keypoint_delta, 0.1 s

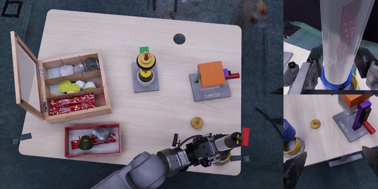R 402 976 255, -64 74 18, 27 0 96, 88. L 272 1001 144, 87 36 33, 33 5 -94, 41. Camera 1165, 0 96 29, 100 0 0

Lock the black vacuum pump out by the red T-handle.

R500501500498499495501499504 L507500497488497536515502459
